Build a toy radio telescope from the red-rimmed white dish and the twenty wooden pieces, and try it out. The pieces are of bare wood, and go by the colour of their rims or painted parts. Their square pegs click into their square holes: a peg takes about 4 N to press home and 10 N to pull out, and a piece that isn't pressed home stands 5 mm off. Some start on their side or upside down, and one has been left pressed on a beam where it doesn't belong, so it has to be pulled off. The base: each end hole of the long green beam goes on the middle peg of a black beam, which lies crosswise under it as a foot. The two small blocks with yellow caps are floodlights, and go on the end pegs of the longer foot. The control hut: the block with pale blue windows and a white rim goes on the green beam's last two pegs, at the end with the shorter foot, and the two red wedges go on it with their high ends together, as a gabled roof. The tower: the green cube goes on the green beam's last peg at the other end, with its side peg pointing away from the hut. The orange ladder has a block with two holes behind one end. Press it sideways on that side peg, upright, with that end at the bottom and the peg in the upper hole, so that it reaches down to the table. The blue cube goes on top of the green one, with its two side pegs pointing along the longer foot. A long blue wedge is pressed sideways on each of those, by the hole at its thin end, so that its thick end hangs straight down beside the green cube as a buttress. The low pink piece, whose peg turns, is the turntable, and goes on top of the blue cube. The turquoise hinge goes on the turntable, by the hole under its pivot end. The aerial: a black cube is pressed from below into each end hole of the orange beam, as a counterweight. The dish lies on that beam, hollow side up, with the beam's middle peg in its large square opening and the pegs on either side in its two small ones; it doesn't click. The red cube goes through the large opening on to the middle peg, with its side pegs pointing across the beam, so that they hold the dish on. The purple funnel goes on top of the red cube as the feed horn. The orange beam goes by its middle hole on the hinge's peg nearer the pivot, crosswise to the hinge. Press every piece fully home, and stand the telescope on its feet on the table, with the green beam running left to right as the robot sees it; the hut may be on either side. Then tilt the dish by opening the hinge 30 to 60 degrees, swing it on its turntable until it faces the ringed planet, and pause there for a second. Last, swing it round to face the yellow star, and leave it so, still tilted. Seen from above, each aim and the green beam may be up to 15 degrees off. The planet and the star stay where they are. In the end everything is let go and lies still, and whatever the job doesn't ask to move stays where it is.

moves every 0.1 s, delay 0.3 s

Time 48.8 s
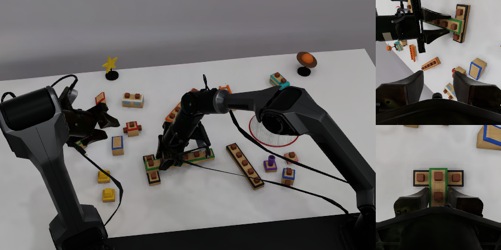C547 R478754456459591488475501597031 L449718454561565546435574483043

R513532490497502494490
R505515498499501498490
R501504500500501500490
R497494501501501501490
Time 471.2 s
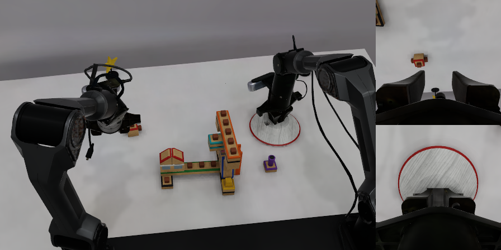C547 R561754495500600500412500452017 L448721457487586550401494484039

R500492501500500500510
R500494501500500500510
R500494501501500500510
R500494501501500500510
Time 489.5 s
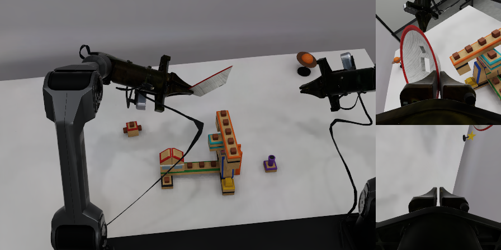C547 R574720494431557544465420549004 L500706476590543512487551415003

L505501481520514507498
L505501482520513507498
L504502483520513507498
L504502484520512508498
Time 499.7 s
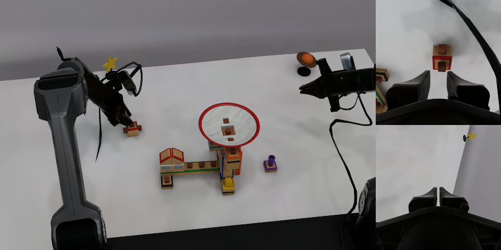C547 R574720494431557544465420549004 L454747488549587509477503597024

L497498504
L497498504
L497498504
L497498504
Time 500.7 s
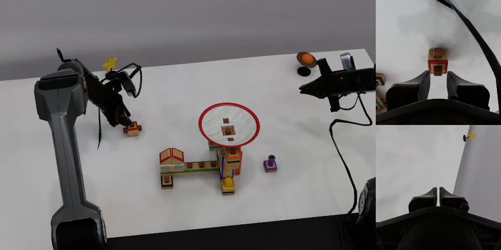C547 R574720494431557544465420549004 L453748489548587510478501597024

L501501500500500500530
L503503501500500500530
L504510501500500500518
L506515501
L507515500
L508514500
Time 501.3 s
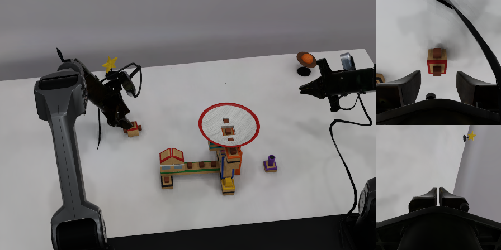C547 R574720494431557544465420549004 L453748489548587511477500597053

L508512500
L508511499
L508510499
L507507499
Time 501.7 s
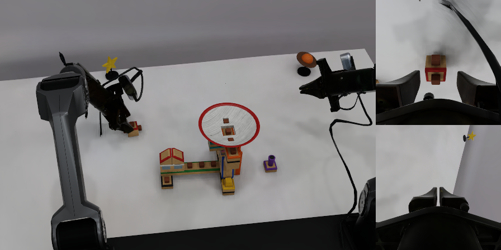C547 R574720494431557544465420549004 L453753490547587511477500597053

L507508499
L507509498
L507507498
L506505498
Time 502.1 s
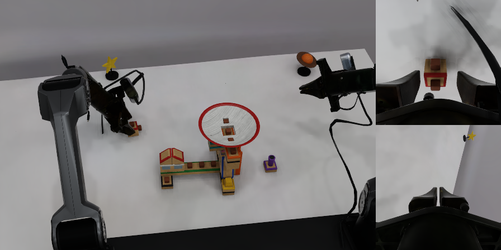C547 R574720494431557544465420549004 L454755490547587511477500597053

L506503498
L506502498
L506502497
L505502498
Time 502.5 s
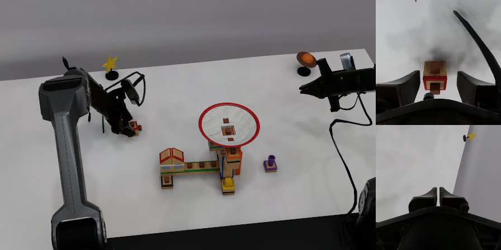C547 R574720494431557544465420549004 L454756490547587511477500597053

L504502498
L503502498
L502501498
hold
hold
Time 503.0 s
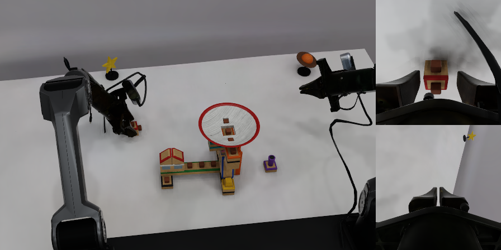C547 R574720494431557544465420549004 L455757490548587511477500597053

hold
hold
hold
L499500500500500500460
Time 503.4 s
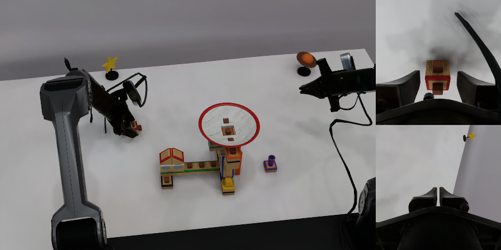C547 R574720494431557544465420549004 L456757490548587510477501597053

L499500500500500500460
L499499500500500500460
L499499500500500500470
L500500500500500500470
L500500500500500500470
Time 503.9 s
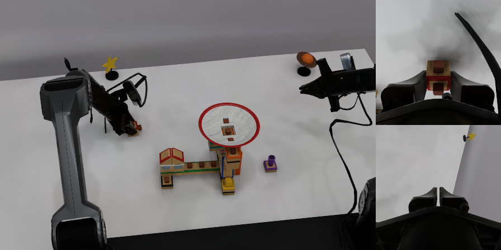C547 R574720494431557544465420549004 L456757489548587510477501597031

L500485500
L499471500
L503451498
L508437495
L518433489499501500490
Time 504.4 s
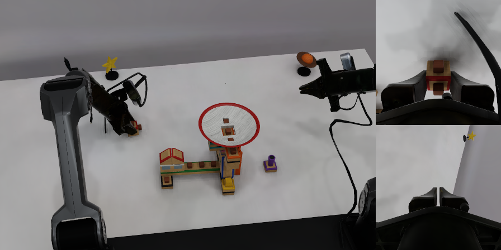C547 R574720494431557544465420549004 L456754490548587511477500597031

L526435484
L535441479499502500490
L540447474498502500490
L544453471498503500490
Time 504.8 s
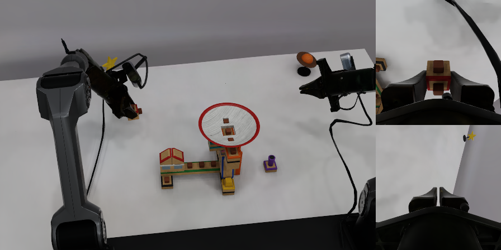C547 R574720494431557544465420549004 L460734489548587512478499597031

L546456470498502500490
L543464473
L538471475498501500490
L535476477
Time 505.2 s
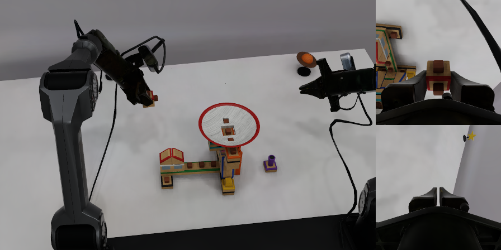C547 R574720494431557544465420549004 L474717481549587511481499598031

L522485484
L522485484498501501490
L525483483
L531480479
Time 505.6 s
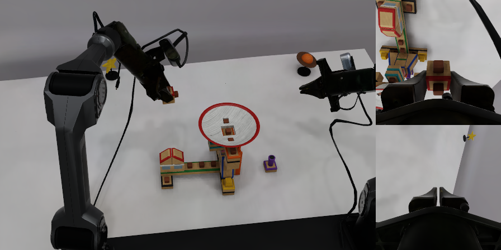C547 R574720494431557544465420549004 L486709475549587510482499598031

L523483484
L524484484500501501490
L526485483
L533483480500501501490
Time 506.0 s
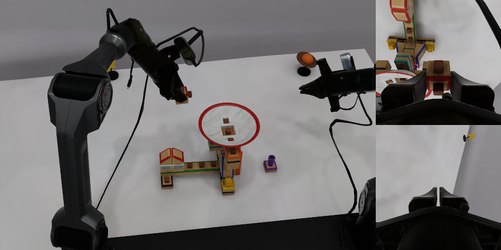C547 R574720494431557544465420549004 L495704470549587508483500599031

L524486486
L525489487
L529491486501500500490
L536491482
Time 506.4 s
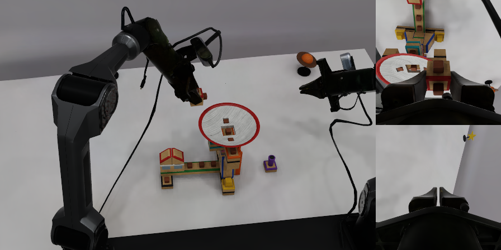C547 R574720494431557544465420549004 L505701464548587506486501599031

L527491489
L523501492502500499490
L521509494
L521514494
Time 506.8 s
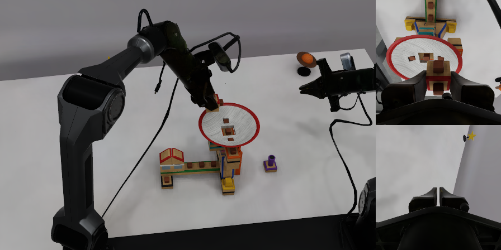C547 R574720494431557544465420549004 L514700457547588503488503599031

L520516493
L513517497
L507516501
L503514503
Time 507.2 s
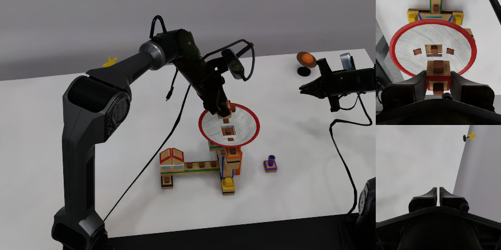C547 R574720494431557544465420549004 L520703454548588504489501599031

L503512503
L503510502
L503509502
L503509502
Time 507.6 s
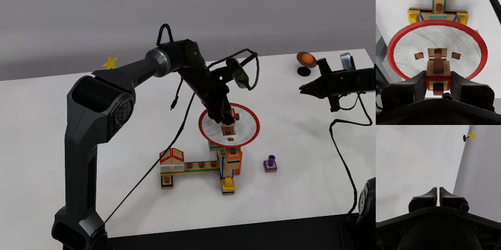C547 R574720494431557544465420549004 L521708454548588505487501599031

L503509502
L503507502
L503504502
L503501502
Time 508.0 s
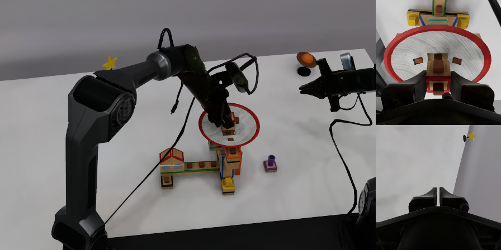C547 R574720494431557544465420549004 L521711454548588505487501599031

L502500502
L502500502
L502500502
hold
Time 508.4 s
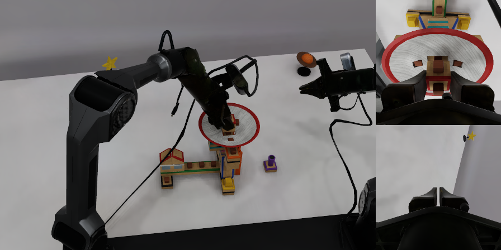C547 R574720494431557544465420549004 L522712454548588505487501599031

hold
hold
hold
L500502500
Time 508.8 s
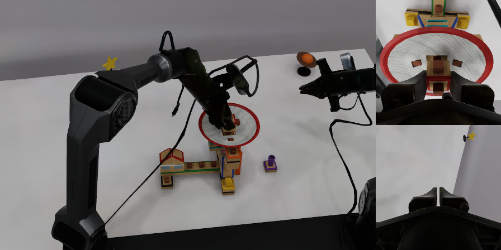C547 R574720494431557544465420549004 L522712454548587506487501599031

L500505499
L500505499
L500505498
L499504499
L499504499
L499504499
L498504498
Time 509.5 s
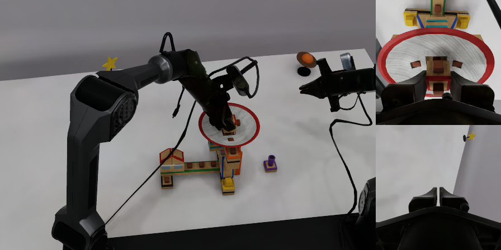C547 R574720494431557544465420549004 L522713454548587506487500599031

L498505498
L498505498
L498503499
L498503498
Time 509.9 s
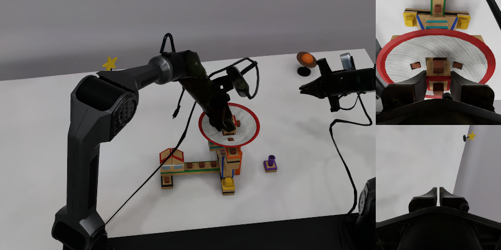C547 R574720494431557544465420549004 L522714454548587506487500599031

L498503498
L498503498
L497504498
L498503498
L498503498
L498503498
L498503498
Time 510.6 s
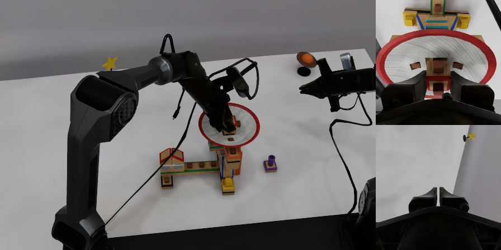C547 R574720494431557544465420549004 L523714454549587507487500599031

L498503498
L498503499
L499502499
L499502499
L499502499
L499502499
L499502499
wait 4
L499496500
L499490500
L499493500
L499495500
L502494502
L502493502
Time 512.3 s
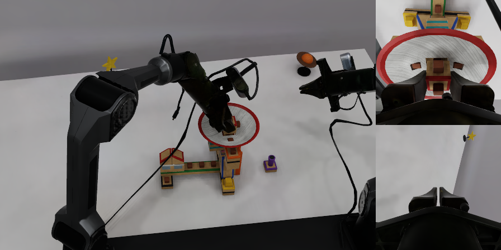C547 R574720494431557544465420549004 L522715453548588506488500599031

L502493502
L502493502
L502494502
L502494503
L502495502
L502496502
L502497501
L501497501
L501497501
L501497501
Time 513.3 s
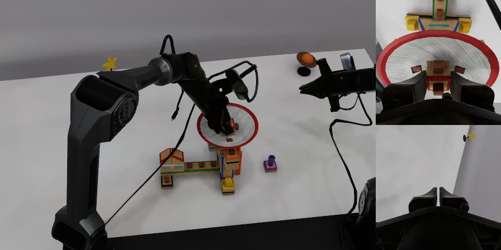C547 R574720494431557544465420549004 L521716453547588505488501599031

L501497501
L501497501
L501496500
L501497500
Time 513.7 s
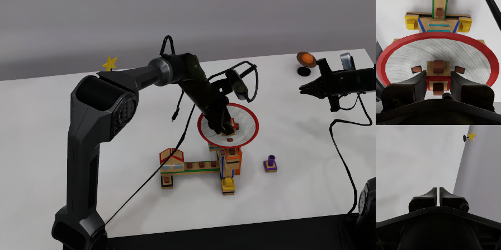C547 R574720494431557544465420549004 L522716453548588506487501599031

L501497500
L501497500
L500497500
L500498501
L501498501
L501498500
L501498500
L500498501
L500498501
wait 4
L501501501
L502504502
L498518497497501503490
L494532493494501506490
L494531493494501506490
L492536491492500507490
L490540489491499508490
L489539489492503508490
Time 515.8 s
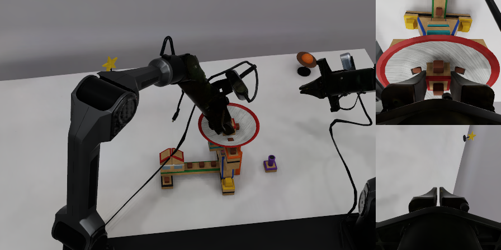C547 R574720494431557544465420549004 L522717454548588505487501599031

L489538489492506508490
L493525493495504505490
L497512496498500502490
L500503499499499501490
L501495501501499500490
